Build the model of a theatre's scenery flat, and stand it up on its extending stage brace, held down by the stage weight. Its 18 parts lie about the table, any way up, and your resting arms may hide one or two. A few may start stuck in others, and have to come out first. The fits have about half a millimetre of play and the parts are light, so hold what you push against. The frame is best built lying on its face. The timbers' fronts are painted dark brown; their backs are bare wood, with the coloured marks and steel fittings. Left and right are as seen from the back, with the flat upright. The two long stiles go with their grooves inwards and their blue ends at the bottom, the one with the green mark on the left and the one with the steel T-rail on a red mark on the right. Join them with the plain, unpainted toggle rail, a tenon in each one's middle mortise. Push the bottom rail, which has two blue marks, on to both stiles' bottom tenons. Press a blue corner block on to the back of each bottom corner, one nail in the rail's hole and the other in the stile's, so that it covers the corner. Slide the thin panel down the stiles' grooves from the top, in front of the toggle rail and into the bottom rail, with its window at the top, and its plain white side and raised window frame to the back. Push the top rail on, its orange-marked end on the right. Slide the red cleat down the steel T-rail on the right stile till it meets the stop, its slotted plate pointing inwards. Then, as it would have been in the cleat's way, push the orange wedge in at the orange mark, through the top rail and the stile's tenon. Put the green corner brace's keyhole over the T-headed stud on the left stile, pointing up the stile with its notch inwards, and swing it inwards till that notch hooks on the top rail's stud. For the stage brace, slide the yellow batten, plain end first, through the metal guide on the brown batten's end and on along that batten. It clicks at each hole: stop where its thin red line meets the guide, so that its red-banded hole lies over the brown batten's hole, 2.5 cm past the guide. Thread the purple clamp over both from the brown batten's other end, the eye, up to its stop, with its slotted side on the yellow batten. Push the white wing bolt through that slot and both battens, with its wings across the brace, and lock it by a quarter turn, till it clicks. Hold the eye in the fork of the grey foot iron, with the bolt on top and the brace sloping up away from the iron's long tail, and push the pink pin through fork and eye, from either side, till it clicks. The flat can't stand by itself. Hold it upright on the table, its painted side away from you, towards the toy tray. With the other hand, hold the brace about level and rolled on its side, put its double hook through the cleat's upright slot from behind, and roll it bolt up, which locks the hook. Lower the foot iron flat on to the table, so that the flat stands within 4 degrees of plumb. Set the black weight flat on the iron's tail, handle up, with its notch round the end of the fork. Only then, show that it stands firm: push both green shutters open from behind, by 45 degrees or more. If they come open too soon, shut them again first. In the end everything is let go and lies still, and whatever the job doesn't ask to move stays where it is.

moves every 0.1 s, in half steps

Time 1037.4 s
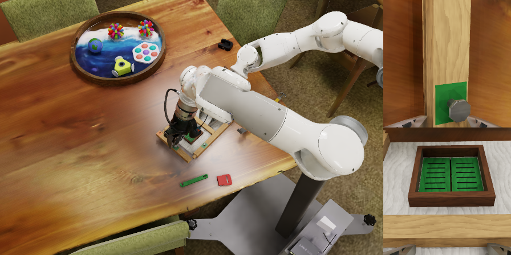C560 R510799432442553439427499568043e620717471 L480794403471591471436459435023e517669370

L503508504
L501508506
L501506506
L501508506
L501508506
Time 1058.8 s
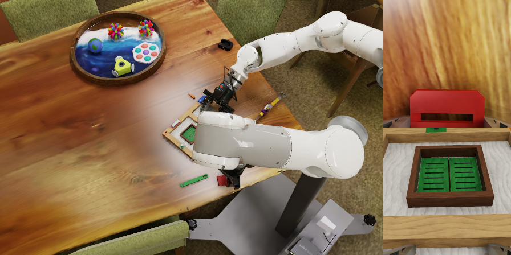C560 R510799432442553439427499568043e620717471 L529802371487599497518499402042e513662337

L500500500500500500460
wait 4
L478470517
L455442535
L433424550502510502490
L435420553498520498490
L431418554498524498490
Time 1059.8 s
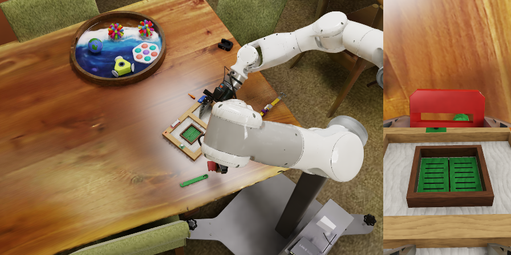C560 R510799432442553439427499568043e620717471 L518786380490599497508498400042e519651334

L432416560498526498490
L457450537498514500490
L480482514
L500500496
hold
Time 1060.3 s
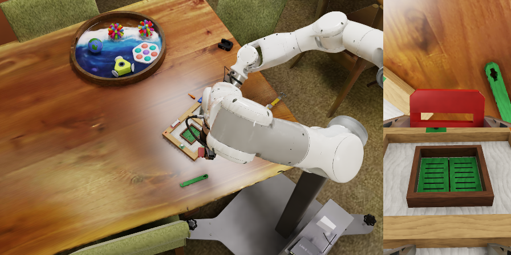C560 R510799432442553439427499568043e620717471 L511778387490599497499497400042e521647335

hold
L494502503500502500490e500500500
L474506517504508502490e499502512
L447510538507514505490e497502526
L427514552507520505490e493506541
L414516562507528505490e492512553
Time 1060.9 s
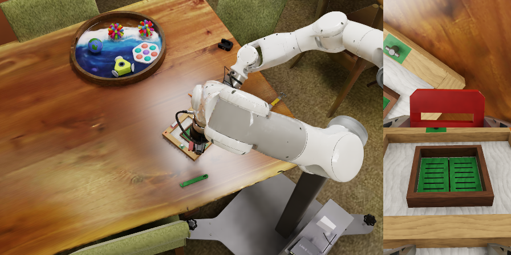C560 R510799432442553439427499568043e620717471 L500781396489599503486502401042e520648341

L407518567506532503490e491518561
L409520566504534502490e490524567
L418520565502538500490e491530571
L433518558497538496490e495536574
L444518546493536495490e497540572
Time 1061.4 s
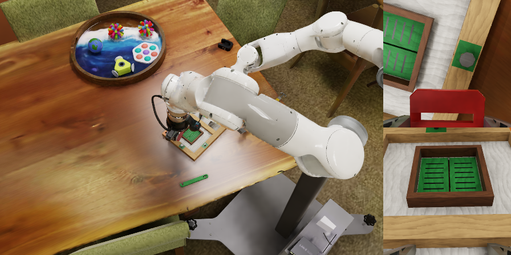C560 R510799432442553439427499568043e620717471 L482786411494600507453503412042e519655358

L459516541491534493490e500542566
L474514531489530493490e501544559
L483510524491524493490e504540551
L492508519491518493490e505534541
L493506509491512495490e504528531
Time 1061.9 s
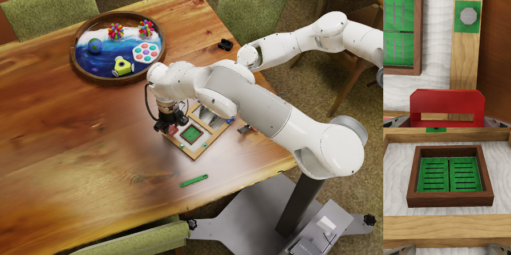C560 R510799432442553439427499568043e620717471 L478790417503600497434500424042e519665371

L497502508494508497490e504518519
L497498508e501506506
hold
hold
hold
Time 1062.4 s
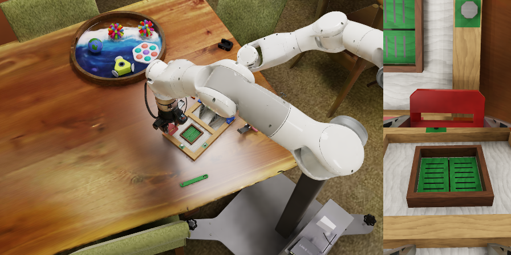C560 R510799432442553439427499568043e620717471 L478790418504600496433499426042e519667373

hold
L500502500
L500506500
L500508500
L500506502
L500506502
L500506502
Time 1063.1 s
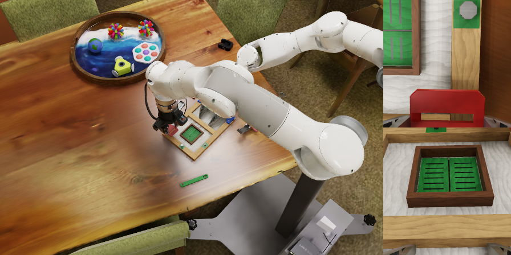C560 R510799432442553439427499568043e620717471 L478791418504600495433499426042e519668374

L500506502
L500506502e508500513
L500508502e508500515
L498506498
L498506500
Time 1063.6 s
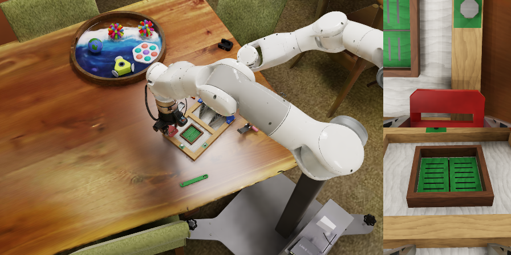C560 R510799432442553439427499568043e620717471 L478793418504600496432499426042e520669375

L500508500
L498508500
L498506500
L498506500
L500508500
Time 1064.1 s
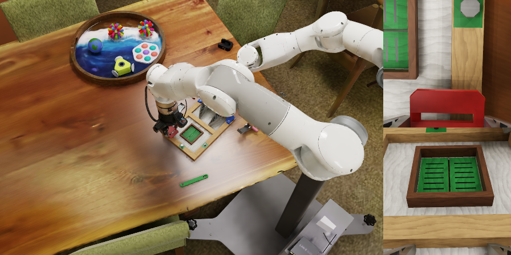C560 R510799432442553439427499568043e620717471 L478795418504600496433499426042e520670376

L500508500e507502513
L500506502e508500513
L498504500
hold
hold
hold
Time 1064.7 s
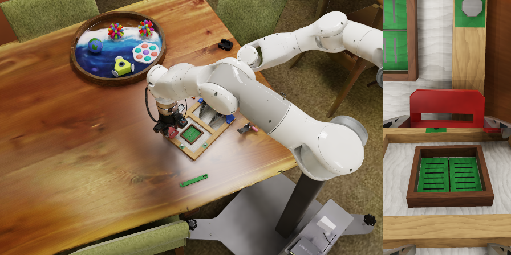C560 R510799432442553439427499568043e620717471 L478796418504600496432499426042e521670378

R500500500500500500520
R500500502500500500520 L500504502
R500500502500500500511 L502504502
L502504502
hold
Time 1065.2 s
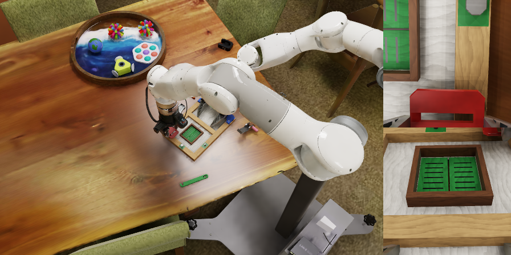C560 R510799432442553439427499568063e620717471 L478796418504600496433499426042e521671378

L500504500500498498490
hold
Le505498507
Le505496507
hold
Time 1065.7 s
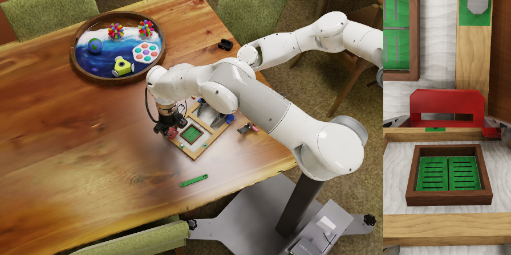C560 R510799432442553439427499568063e620717471 L478797418504600496433500426042e521671379

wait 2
L502500500
L504498502
L506498503
L505500505
L503500504
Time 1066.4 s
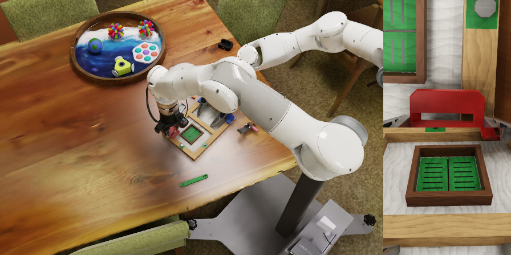C560 R510799432442553439427499568063e620717471 L479797419505600496433500426042e522671379

L503500506
L503500506
L505500507
L505500507e510494513
L505500507e510494513
